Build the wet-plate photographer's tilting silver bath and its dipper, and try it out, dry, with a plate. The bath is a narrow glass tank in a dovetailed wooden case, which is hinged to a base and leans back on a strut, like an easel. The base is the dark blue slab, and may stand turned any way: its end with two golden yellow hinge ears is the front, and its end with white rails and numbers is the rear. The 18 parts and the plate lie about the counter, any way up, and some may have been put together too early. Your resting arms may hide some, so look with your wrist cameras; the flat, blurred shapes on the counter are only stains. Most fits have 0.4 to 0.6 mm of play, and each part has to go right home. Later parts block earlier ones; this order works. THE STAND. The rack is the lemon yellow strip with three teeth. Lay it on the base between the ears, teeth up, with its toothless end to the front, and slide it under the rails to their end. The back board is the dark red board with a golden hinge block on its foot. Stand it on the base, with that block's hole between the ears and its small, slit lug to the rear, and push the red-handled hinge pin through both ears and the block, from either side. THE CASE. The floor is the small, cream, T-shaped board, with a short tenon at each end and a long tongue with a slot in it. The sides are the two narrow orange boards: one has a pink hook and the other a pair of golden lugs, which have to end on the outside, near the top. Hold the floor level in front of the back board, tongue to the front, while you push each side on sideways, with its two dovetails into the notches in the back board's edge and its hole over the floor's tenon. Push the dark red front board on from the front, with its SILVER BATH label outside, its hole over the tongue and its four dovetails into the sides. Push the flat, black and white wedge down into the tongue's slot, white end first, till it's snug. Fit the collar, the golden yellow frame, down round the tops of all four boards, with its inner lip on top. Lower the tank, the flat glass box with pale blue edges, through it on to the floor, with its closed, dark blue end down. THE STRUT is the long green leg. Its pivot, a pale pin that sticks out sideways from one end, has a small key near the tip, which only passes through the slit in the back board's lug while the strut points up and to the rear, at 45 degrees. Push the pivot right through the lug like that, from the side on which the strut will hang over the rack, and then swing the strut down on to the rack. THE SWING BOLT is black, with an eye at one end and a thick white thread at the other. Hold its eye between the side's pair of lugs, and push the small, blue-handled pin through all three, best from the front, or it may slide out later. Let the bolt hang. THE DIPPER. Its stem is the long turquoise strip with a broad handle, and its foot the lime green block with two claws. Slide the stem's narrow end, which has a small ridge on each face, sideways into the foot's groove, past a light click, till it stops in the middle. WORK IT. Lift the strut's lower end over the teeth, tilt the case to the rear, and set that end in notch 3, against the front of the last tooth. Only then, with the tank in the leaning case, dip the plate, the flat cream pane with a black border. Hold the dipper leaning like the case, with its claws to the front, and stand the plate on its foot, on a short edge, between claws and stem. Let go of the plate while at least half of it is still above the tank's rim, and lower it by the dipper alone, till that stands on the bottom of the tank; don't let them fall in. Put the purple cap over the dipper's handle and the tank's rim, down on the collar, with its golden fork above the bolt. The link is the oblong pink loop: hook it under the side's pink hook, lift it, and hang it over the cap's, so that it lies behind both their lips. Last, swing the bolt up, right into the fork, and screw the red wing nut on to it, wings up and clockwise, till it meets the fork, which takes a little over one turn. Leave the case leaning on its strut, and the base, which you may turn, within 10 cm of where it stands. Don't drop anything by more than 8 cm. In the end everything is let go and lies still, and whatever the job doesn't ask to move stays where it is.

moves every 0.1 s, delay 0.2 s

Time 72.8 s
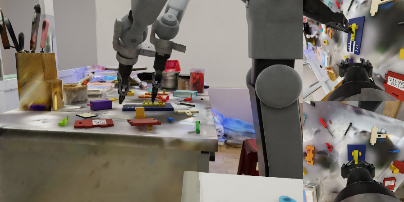C510 R497553538482598499505500400015e538428607 L465548524481582554515557419057e517427423

R497500499e501505503
R497500499e501506503
R497500499
R496500500
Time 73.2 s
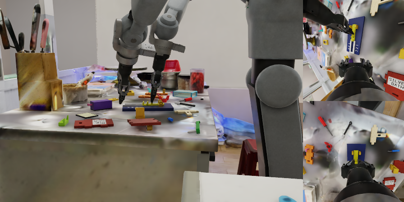C510 R495553537482598499505500400015e538429607 L465548524481582554515557419057e517427423

R493501500
R490501500
R490500500
R490500500
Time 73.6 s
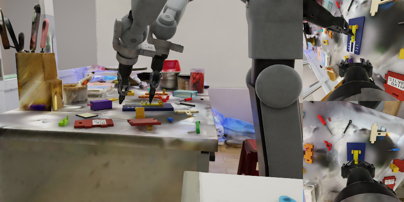C510 R493553537482598499506500400015e537430606 L465548524481582554515557419057e517427423

R490500499
R489500499
R489500500
R489500500
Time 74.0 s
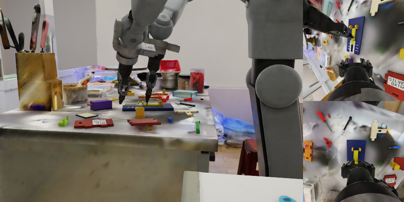C510 R490553537482598499506500400016e537431605 L465548524481582554515557419057e517427423

R489500499
R488500499
R489500500
R489500500
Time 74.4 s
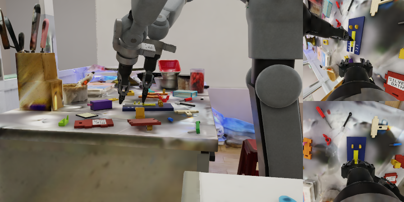C510 R486553536482598499506500400016e536431604 L465548524481582554515557419057e517427423

R489500499
R489500499
R490500499e499507499
R491501500e500507500
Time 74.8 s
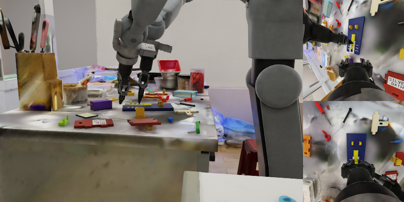C510 R482553536482598499505500400016e535432602 L465548524481582554515557419057e517427423

R493501499
R495500500
R496500500
R496500500
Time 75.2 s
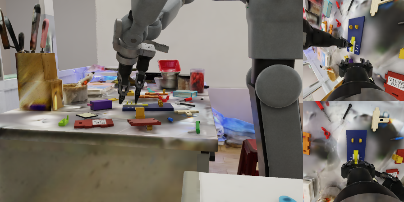C510 R479553536482598499505500400016e535433601 L465548524481582554515557419057e517427423

R496500500
R496499500
R495499501
R495499501
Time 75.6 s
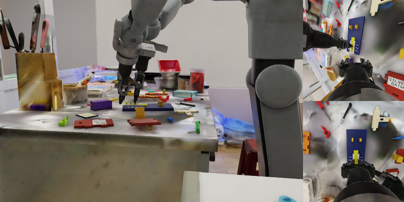C510 R479553536483599499506500400016e535433601 L465548524481582554515557419057e517427423

R495499500
R495499500
R495499501
R495499501
R496499501
R496499501
R495499500
R496499500 L502494494504494496540
R496499500 L504488488508489492540
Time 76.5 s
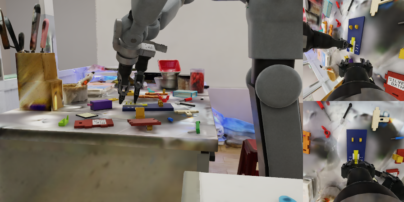C510 R479553536483599499506500400015e535434601 L465547524481582555517558420062e519427420

R497499500 L506485481509487490533
R497500500 L509485480509487490514
R498500500 L511486476509488490505
R498500500 L512487473509488490500
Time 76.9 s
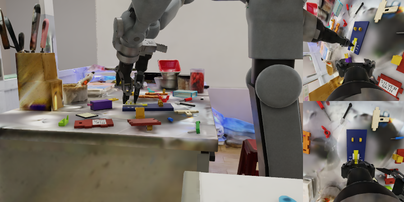C510 R479553536483599499506500400015e535434601 L467543517481578560537562431100e524428411

L512488470509488490500
R499500500500500500500 L514490469508489489500
L509495479505493493500
R499500500500500500514 L508495480505494493500
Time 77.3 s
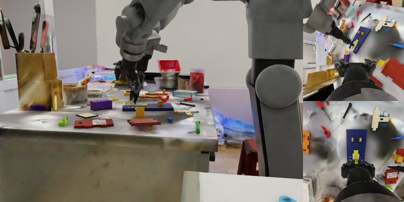C510 R479553536483599499506500400015e535434601 L472538504481573566557563447100e534429399

R499500500500500500509 L513493474507492491500
R501501499500500500505 L508496475505492493500
R502501498 L510497477506493492500
R503501499 L512495473508492491500
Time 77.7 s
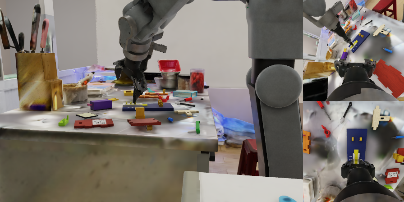C510 R478553536482598499505500400024e535434601 L475536495481570569569560459100e543430390

R503501499 L507499473505493493500
R502500500 L509500474505493492500
R501498500 L510497471507492490500
R501498500 L507501474505493492500
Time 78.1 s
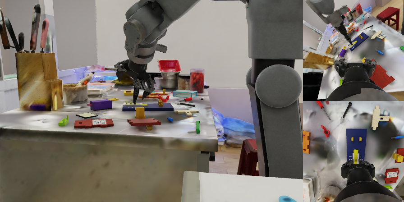C510 R478553536483598499505500400024e535433601 L480534484483564575581553473100e553432384

R501491501 L507502476505493492500
R501483501 L511502472507491489500
R499486501 L507505475504493492500
R501479501 L507506478505494492500
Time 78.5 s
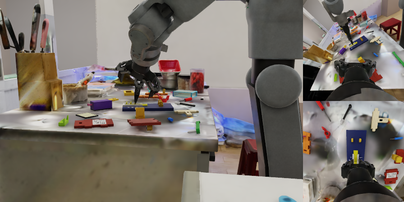C510 R479550536483599499506500400024e535432601 L483534475483560578589544486100e559433380

R504469501 L509505476508492489500
R503470502497507501500 L510514468507490486500
R505480504495514502500 L509515472508491486500
R510488509495517502500 L507517478508492486500
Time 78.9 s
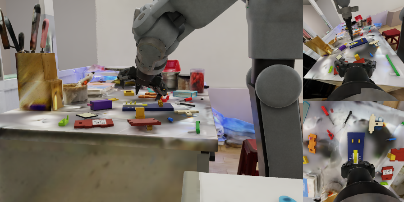C510 R481541536483598498501498400024e537427605 L487537466483555582595530499100e562435379

R512489508494517502500e513504524 L506521480507492485500
R513490509494517502500e514505526 L505523487507492485500
R516492509493518501500 L504526491507492485500
R518494510493517500500 L503518494503496491500
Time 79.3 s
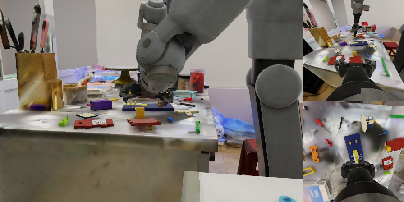C510 R484537540478598495476490403024e542427613 L489543459484548587599508514100e558436381

R518494512493517501500 L501508495
R519495513493518501500 L499501498e495495503
R521495512493517500500 Le494495503
R522496513493517500500
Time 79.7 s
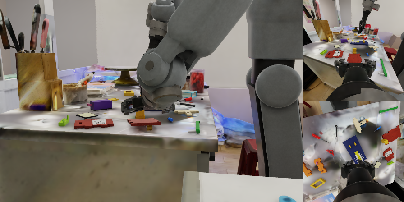C510 R491534544475596492452480415024e549428624 L490548458485546587598499518100e553438383

R522497514492517500500
R523498515492517500500
R523498516492517500500e527502524
R524499515492517500500e529501523
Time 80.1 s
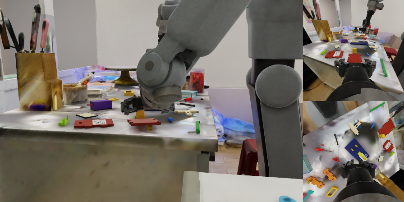C510 R501533551471595488430471435024e561431635 L490548458485546587598499518100e552437384

R523499518493517500500
R524500517492517499500
R525501516491517499500
R524501517491517499500
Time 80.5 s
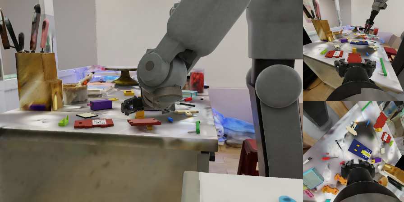C510 R508533557469594485418465455024e572433643 L490548458485547587598499518100e552437384

R524502517491517499500e538501517
R523502517491517499500e538498515
R523502518492517498500
R522503518492517498500
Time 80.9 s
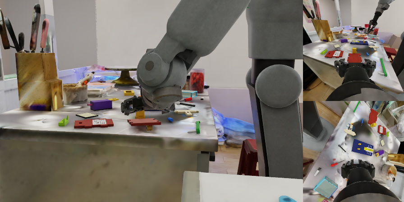C510 R518534564465592481409462482024e588436650 L490548458485547587598499518100e552437384

R522505517491517498500
R522505517490517498500
R521505517491517498500e542495505
R520506515491517498500e539493502
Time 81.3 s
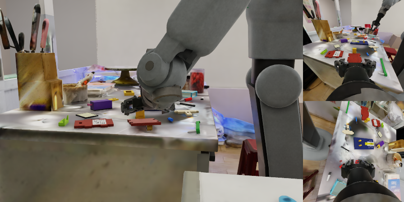C510 R526535571462590478407464510024e605437654 L490548458485547587598499518100e552437384

R519506515491516498500
R518506515490516498500
R518508514490517497500
R517509513490517497500
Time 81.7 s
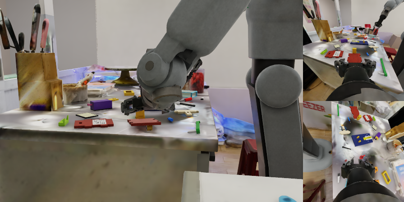C510 R534538576459587474412469536024e622437654 L490548458485547587598499518100e552437384

R516509512490516497500
R515510512490516496500
R511510511491515496500
R507507509495510498500
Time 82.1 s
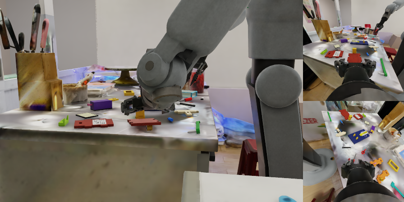C510 R540541580456585471422480560024e635437653 L490548458485547587598499518100e552437384

R505506507495508498500e514504496
R505507505493510498500
R502506507494510498500
R503504506496506498500
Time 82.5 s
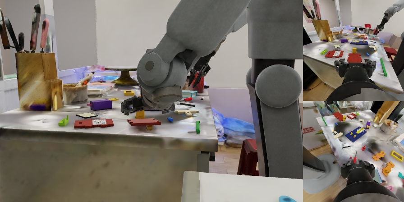C510 R543544582454583469431489572024e641437651 L490548458485547587598499518100e552437384

R500503505497505499500
R500504503496507499500
R501505504496507499500
R502506504496507498500
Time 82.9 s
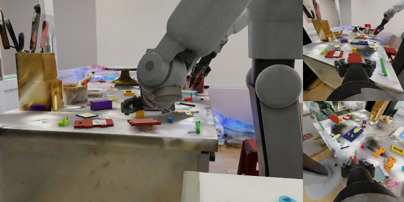C510 R543545583453582468438495578024e643438651 L490548458485547587598499518100e552437384

R502506504496506498500
R502504503498503499500
R502502503
R501501502
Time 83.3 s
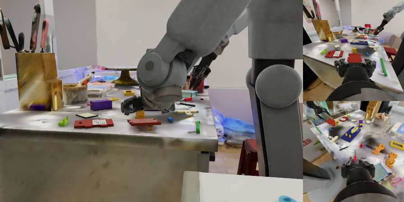C510 R544546584452582467444500583024e643438651 L490548458485547587598499518100e552437384

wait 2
R499510499 L499507506
R497518497 L498513512
R499515497 L501510510
R499513497499499499500 L500509507
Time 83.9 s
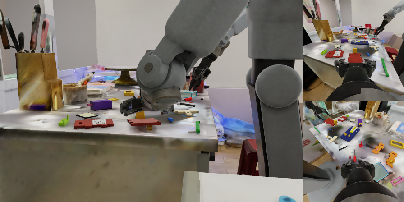C510 R543550583452581468444500583024e640438651 L489550461485546587598500518100e550438385

R497512497 L498509508
R498513498 L499509509
R500508498 L499504505
R499506498 L500503504
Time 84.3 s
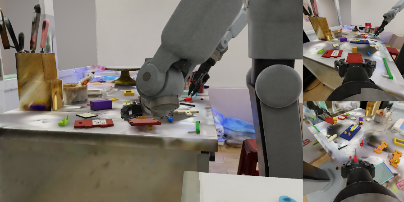C510 R542555582452581467444501583024e631437654 L489554464485547587598499518100e546439388

R497505498 L499504505
R497506498 L500504506e491500506
R498506499 L499503505e492499506
R499504499 L501502502
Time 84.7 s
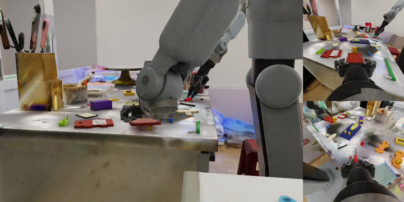C510 R541557581453581466444501583024e626437654 L489555466485546587598499518100e544440389

R499503499e487496501 L500502502
R498504498e484495501 L500503503
R496503500 L500503504
R497502500500500500476 L501502502500500500460
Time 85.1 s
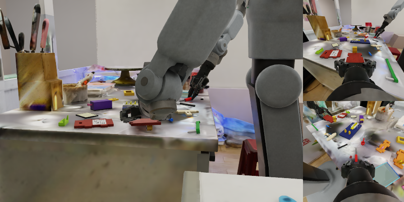C510 R541558581453582466444502583024e623436655 L488556467485547587598499518100e543440390

R499501500500500500476 L500501501500500500460
R499500500500499500485 L501500500500500500460
R499500500500499500487 L501500500500500500460
R499500501501500500487 L501501501500500500460
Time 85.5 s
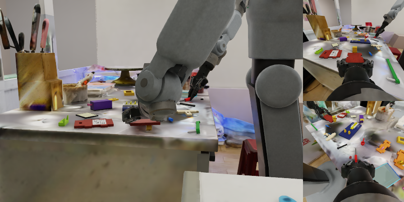C510 R540559581453581466444502583013e621436655 L488556467484547587598500518087e542440391

R499500501501500500487 L501501500500500500460
hold
hold
hold
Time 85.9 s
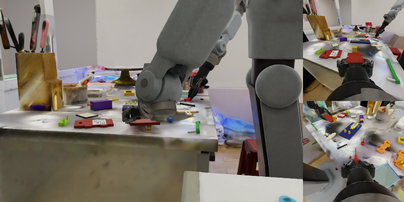C510 R540559581453582466444502583013e621436655 L488556468484546587598500518087e542440391

hold
R500492500 L501492500
R500484500 L501484500
R498471498 L499471502
R496462497499499502490 L499463504500501502490
R489465495500492504490 L499469508495503508490
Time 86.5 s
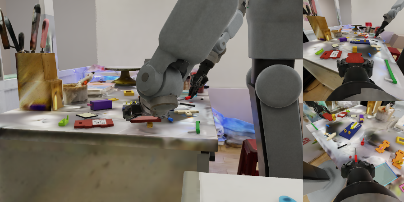C510 R541554582455583467443502582013e627436654 L489551467485547587598499518087e547437388

R484473494501485504490 L500477513491504513490
R478481495502482504490 L503479520491505514490
R473485497502482504490 L504479522491506513490
R471489497502482505490 L504479524490507513490
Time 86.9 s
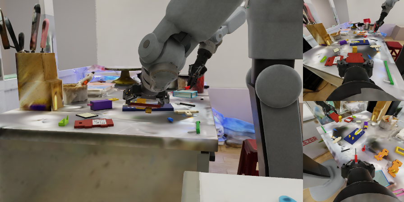C510 R537543579459582460429499571013e631436653 L489542469481556581598517511087e557432381

R469492497502482505490 L504479526489507513490
R468496495502482505490 L505479529489508513490
R466498495502482505490 L505479530490508512490
R469502494501482505490 L505480531490509512490
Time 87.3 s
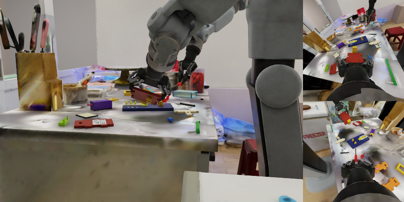C510 R524540576467580450412492546013e612431654 L491536478477567571593537494087e564431378

R469506493501482505490 L506481532489509512490
R472509492500482505490 L506482533488509511490
R472511492500482506490 L507483533488510510490
R477514492500484506490 L507485533488511510490e471485516
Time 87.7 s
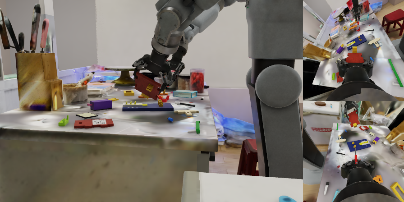C510 R513541573474578443404486524013e595428652 L492531488474574562585548478087e560428380

R480514491499485506490 L507486533488511510490e467483521
R486514491499486505490 L509488534487511509490
R489515492499487504490 L508489533487511509490
R494515490499492503490 L506489533487512508490
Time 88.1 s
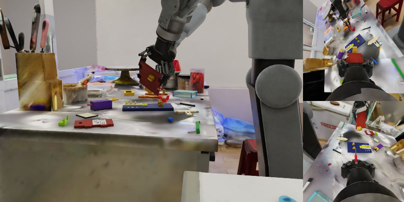C510 R505546569481575437403477502013e580430647 L494527500472582550573552457087e547420390

R497517491500497501490 L506491531487512507490
R502517489 L505491531487512507490
R502517489 L505493530486511507490
R502510493 L504494529486511507490
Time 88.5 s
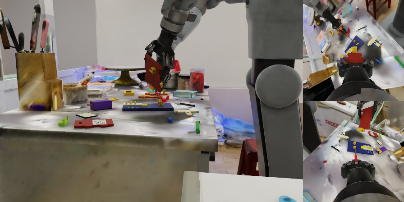C510 R503553565484575436403475496013e573433644 L498524513470588537556548432087e530408411

R501503497 L502495528486512506490
L501496526486512505490
Re494493496 L500497525487511505490e492471565
Re493492495 L500498523487511505490e497473565
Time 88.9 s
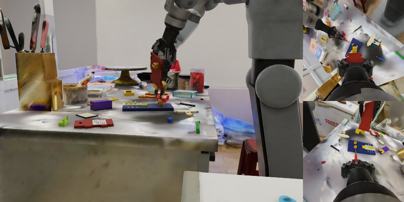C510 R503555564484575435403475495013e571434642 L500523523469592525541537417087e523399433

L499500521486512504490
L499502520486512503490
L498502520486512503490
L498504517486512502490
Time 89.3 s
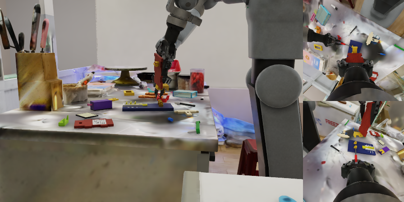C510 R503555564484575435403475495013e569433642 L502524531468594511524520405087e521392457

L497505515486512502490e497512534
Re494493496 L496508510491508502490e490521516
Re494493496 L499512507497503500490
L500510503498501500490
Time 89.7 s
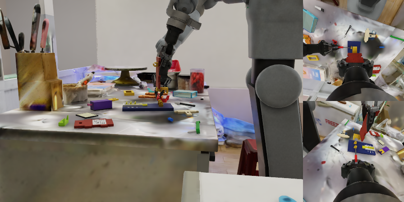C510 R503555564484574435403475495013e569432641 L502528536466594499507502400087e520394472

L499507502e490519495
L498506500e487523488
L500506501
L500503502
